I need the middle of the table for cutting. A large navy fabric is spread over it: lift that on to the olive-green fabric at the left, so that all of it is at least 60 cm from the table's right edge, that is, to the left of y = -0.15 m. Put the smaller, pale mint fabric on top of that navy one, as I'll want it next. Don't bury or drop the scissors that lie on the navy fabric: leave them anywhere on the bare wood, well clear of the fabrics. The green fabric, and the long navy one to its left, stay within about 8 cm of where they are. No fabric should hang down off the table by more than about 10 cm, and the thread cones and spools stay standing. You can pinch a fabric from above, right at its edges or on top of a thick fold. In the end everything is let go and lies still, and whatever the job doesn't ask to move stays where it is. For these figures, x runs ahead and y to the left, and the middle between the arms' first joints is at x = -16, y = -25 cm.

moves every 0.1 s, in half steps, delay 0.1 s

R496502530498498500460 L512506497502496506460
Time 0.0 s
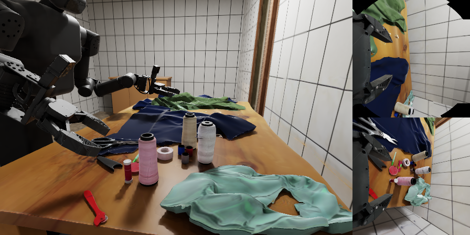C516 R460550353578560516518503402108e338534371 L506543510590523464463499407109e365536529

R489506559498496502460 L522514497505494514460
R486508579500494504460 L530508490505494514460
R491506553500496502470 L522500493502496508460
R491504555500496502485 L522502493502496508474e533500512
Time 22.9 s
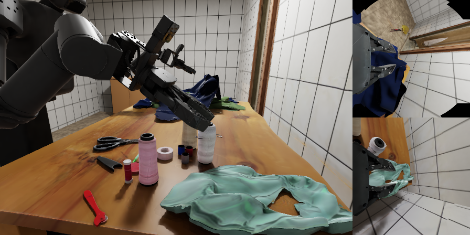C516 R519532337577557470464500407046e400524348 L534516606581546538542500409045e413511553

R546536459503516510500
R531518478502508506500
R525530487504504506500
R529550480504506508500
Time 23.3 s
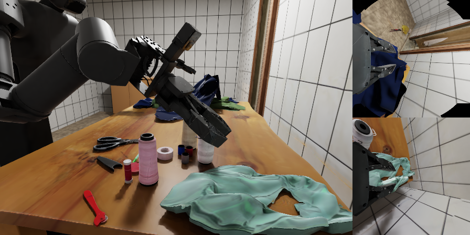C516 R525539331572561466457500410046e406521350 L534516606581546538542500409045e413511553

R529558476505508510500
R521538489504504506500
R516530493502504506500
R514534495502504506500
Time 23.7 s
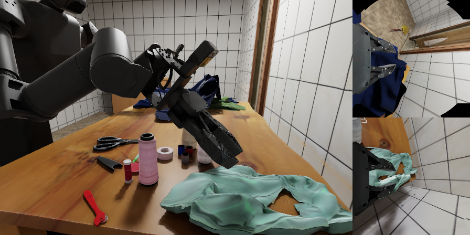C516 R529547328567565465454500411046e409520351 L534516606581546538542500409045e413511553

R514532497
R510526497502502504500
R506522498
R508516500
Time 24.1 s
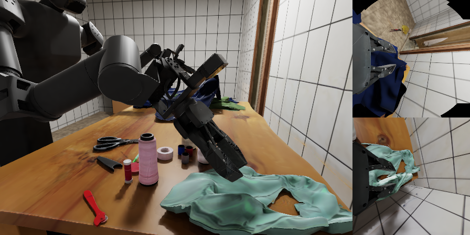C516 R531552327565567464452500412046e411518352 L534516606581546538542500409045e413511553

R506514502502500502500
R504512500
R506510502502500502500
R506512500
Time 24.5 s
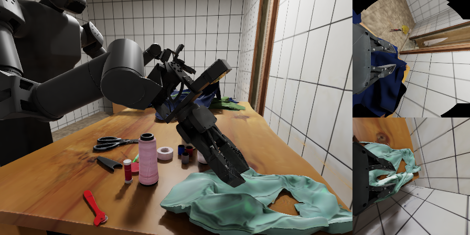C516 R532555326564569465451500413046e412518352 L534516606581546538542500409045e413511553

R506510502500502502500
R502508502
R502504504
hold
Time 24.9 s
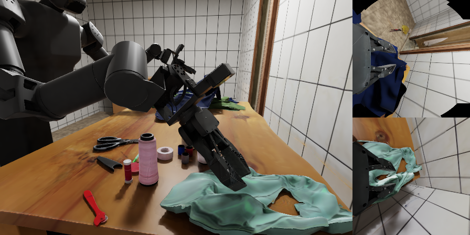C516 R532556326563569464450500413046e413517353 L534516606581546538542500409045e413511553

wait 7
R500504498
R502508496
R500510492502500502500
R500510492
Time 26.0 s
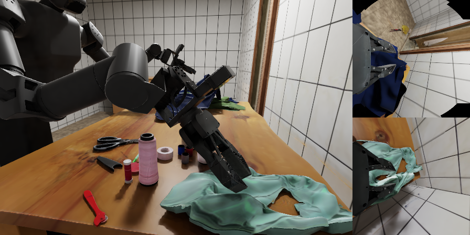C516 R533558326563570465451500413046e414517353 L534516606581546538542500409045e413511553

R499508490
R499508490500500502500
R498510492
R500510496
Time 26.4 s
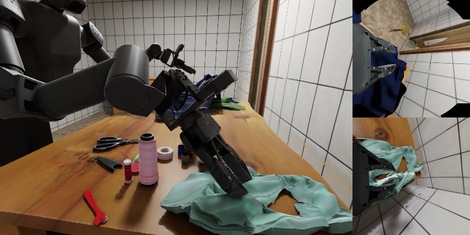C516 R533559325562570465451500413046e414517352 L534516606581546538542500409045e413511553

R498512496
R498514498
R496514498
R496514498
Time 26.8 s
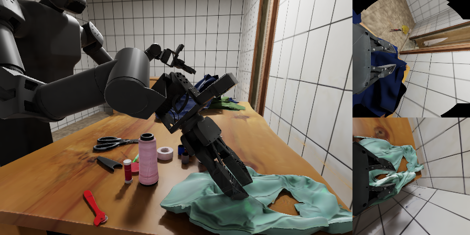C516 R533561324562570465451500413046e414517352 L534516606581546538542500409045e413511553

R496516498
R498516498
R496518498
R496516498
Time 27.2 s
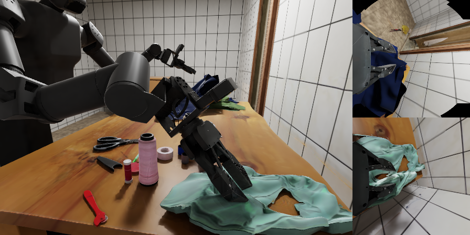C516 R533563324562570465451500413046e414517352 L534516606581546538542500409045e413511553

R496518500
R500500500500500500500
R500500500
hold
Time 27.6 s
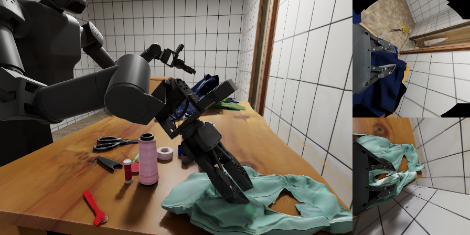C516 R534563324563569465451501413046e413517352 L534516606581546538542500409045e413511553

hold
R498504500500500500460
R498506500500500500460
R498506502500500500465
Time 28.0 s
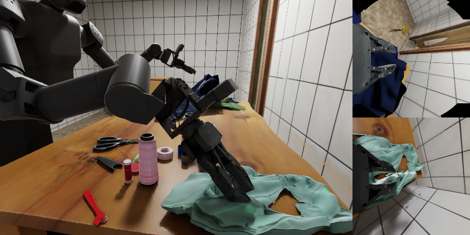C516 R534563324563569465451501413013e414517352 L534516606581546538542500409045e413511553

R498506500500500500484
R498506500500500502492
R498504500500500502492
R498504500500500502492
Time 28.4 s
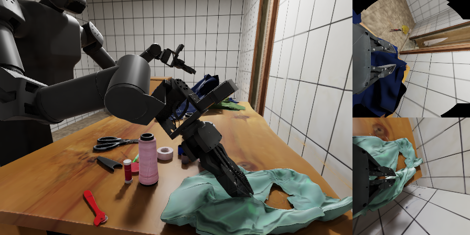C516 R534563324563569465451501413009e414517353 L534516606581546538542500409045e413511553

R498504500
R498504500
R498504500
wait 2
R500458502498498496492
R504412506496494492492
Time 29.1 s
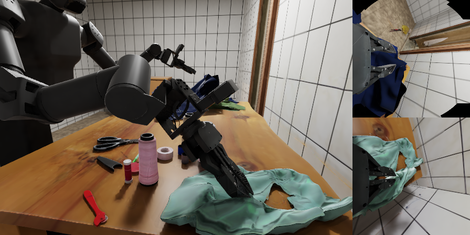C516 R533560325563569466452500412009e414517352 L534516606581546538542500409045e413511553

R512378501493494486492
R514370497493496486492
R516370501493492486492
R516370503495490484492
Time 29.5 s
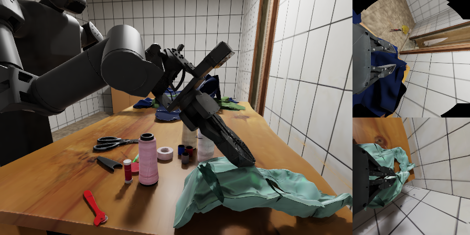C516 R535538327569564467457499410009e415514349 L534516606581546538542500409045e413511553

R514370505495486482492e513478489
R514370507495484482492e511474485
R515370511497484482492
R513370509497484482492
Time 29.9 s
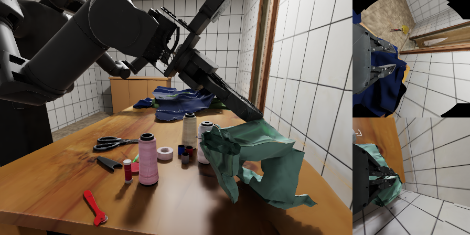C516 R537518329577557473467500406009e417509346 L534516606581546538542500409045e413511553

R513370509497484482492
R513370509495482482492
R511368509495482482492
R511370509495484484492
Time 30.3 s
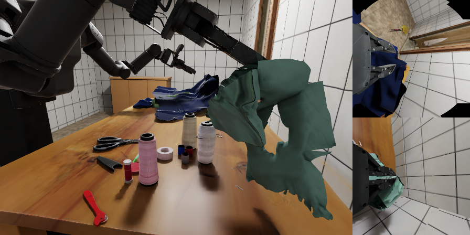C516 R539493332586548484481500402009e419498340 L534516606581546538542500409045e413511553

R511370511495484484492e504432464
R509370514497482482492e498428460
R504416500497492488492
R502462496498498494492
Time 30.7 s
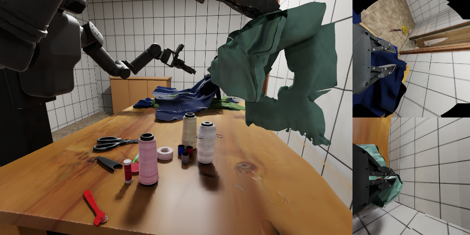C516 R540475334591541491490500401009e419490336 L534516606581546538542500409045e413511553

R502488500
R500488498
R500486498
R500486498
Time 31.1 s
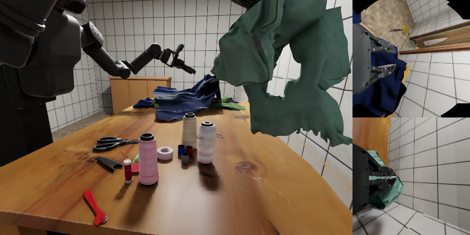C516 R540475335591541491491499400009e419489336 L534516606581546538542500409045e413511553

R500490498
R500492500
R500496500
hold
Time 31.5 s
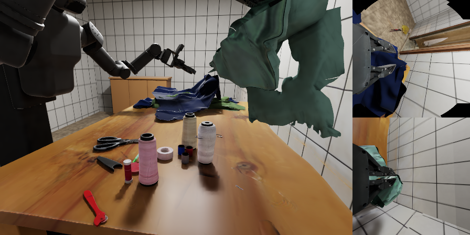C516 R540474334591540491491499400009e419489335 L534516606581546538542500409045e413511553

hold
hold
hold
hold
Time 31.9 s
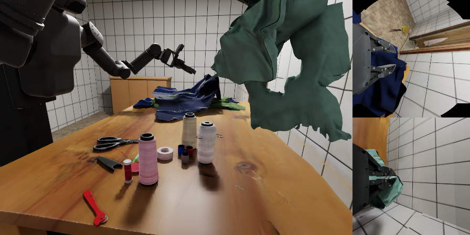C516 R540474334591540491491499400009e419489335 L534516606581546538542500409045e413511553

hold
hold
hold
hold
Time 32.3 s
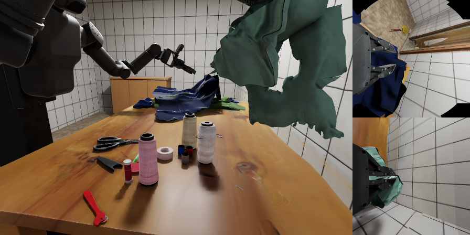C516 R540474334591540491491499400009e419489335 L534516606581546538542500409045e413511553

hold
hold
hold
hold
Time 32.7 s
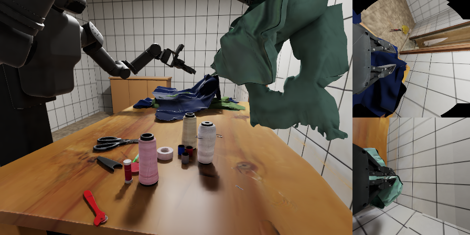C516 R540474334591540491491499400009e419489335 L534516606581546538542500409045e413511553

hold
hold
hold
hold
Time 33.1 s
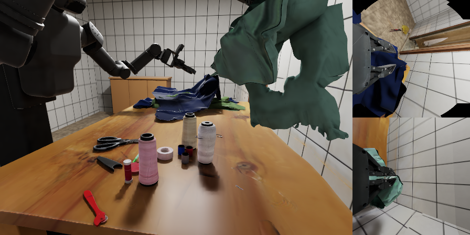C516 R540474334591540491491499400009e419489335 L534516606581546538542500409045e413511553

hold
hold
hold
hold
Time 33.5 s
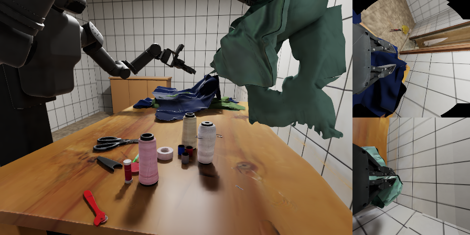C516 R540474334591540491491499400009e419489335 L534516606581546538542500409045e413511553

hold
hold
hold
hold
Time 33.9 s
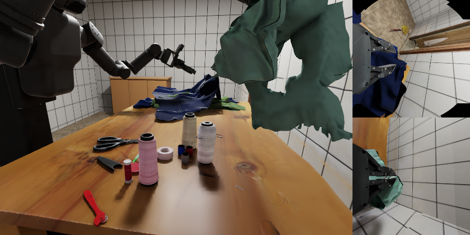C516 R540474334591540491491499400009e419489335 L534516606581546538542500409045e413511553

hold
hold
hold
hold
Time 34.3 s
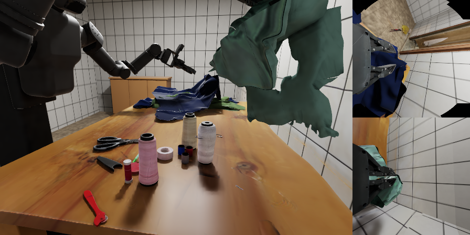C516 R540474334591540491491499400009e419489335 L534516606581546538542500409045e413511553

hold
hold
hold
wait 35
R502500528500496500492 L494498470500508498519
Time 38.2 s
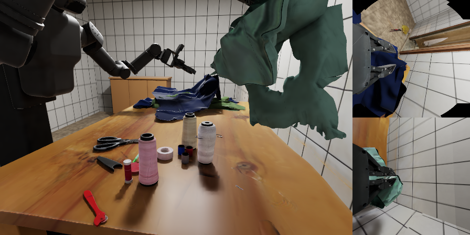C516 R540474335591540491491499400009e420489336 L534516605581545537542500409047e411512553

R505500554500492500492 L489496441502516498519
R508502570502490500492 L484500427502518498514
R505502546500494500492 L487502453500510500506
R503500548500492500492e500494496 L489502453500510500500
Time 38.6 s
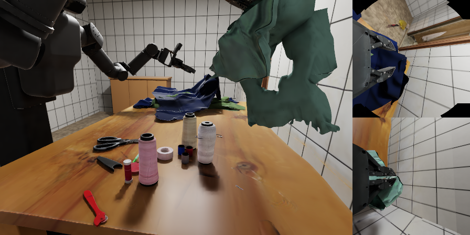C516 R541474346592540497496500400009e421489338 L532515593585544529532500405063e408515552

R505500558500490500492e500494496 L487498439500514498500
R505500562498490498492 L484500427500518498500
R504498544500494498492 L487502453500512498500
R505502550500492500492 L487502453500512498500
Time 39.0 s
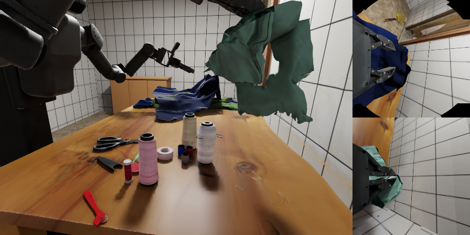C516 R542474355592539501502500400009e422489339 L530514583588542522524500403064e405518551

R505504558500492500492e508496508 L486502437500514498500
R506500572500490500492e511494509 L484500427502518498500
R504498544498494500492 L489502453500512498500e476504507
R505498546500492498492 L487502455500510498500
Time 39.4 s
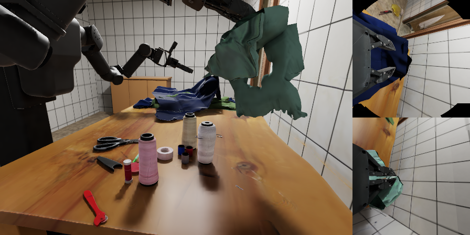C516 R543475366592539507508500400009e424489341 L527513569591540512513499401064e400520550

R503500558500490498492 L485500443502514498500
R504504572500488500492 L484500427502518498500
R503504548500492500492 L489502453500512500500
R503502546500494500492 L489504451500512498500
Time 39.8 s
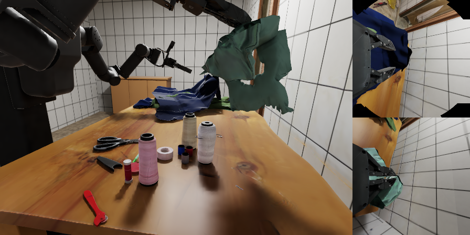C516 R544475376591539512513500401009e426490344 L525512559592539504504500400064e396521551

R501504556500492500492 L486506437500514498500
R502508572500488500492e511502513 L484508425500518498500
R501504548500492498492e504498506 L489508451500512500500e480500505
R499508546500492498492 L489512451500510500500e480500505
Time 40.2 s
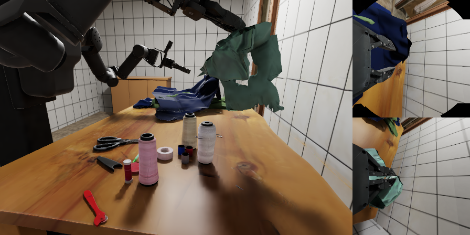C516 R544477388591538518519500402009e428491347 L522513546593537494494500400064e393523550

R499512556500492500492 L487512439500512498500
R498520568500490502492 L484516425500516498500
R499512548500494500492 L489512451500512500500
R498514544500494500492 L491514452500510500500
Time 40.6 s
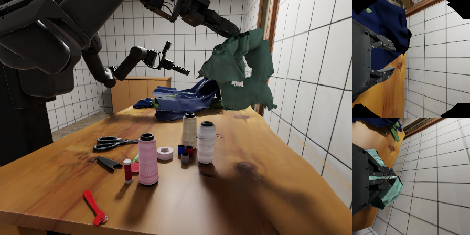C516 R544479398590538522524500403009e429492350 L520515534592536486485500401064e390524549

R497520554500492500492 L489516439500514498500
R494526566500490502492 L484522425498516500500
R495520546500494502492 L489518453500510500500
R496518544498494500492 L491516450500510500500
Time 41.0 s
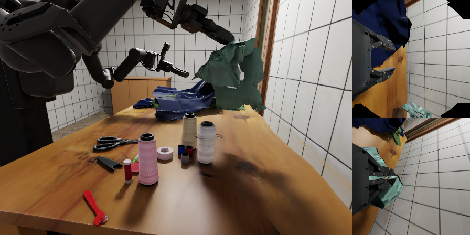C516 R543483408588539527529500404009e431494353 L518517523591535478476500403064e387525548

R497522552498492500492 L489520439500514500500
R492528567500490502492 L484522425498516498500
R494520544500494500492 L489518453498510500500
R494520544500494500492 L489518451500510500500
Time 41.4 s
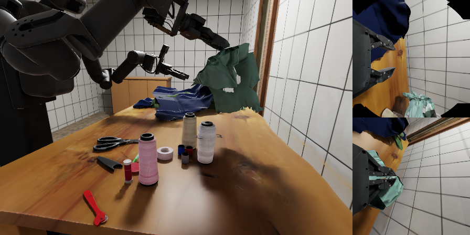C516 R543487417587539531533500406009e432496357 L516520511589534470468500405064e386526547

R495524554500492500492 L489518439500514498500
R492528567500490502492 L484522425498516500500
R494520544500492502492 L487518453500510500500
R496518542500492500492 L489514451500510498500
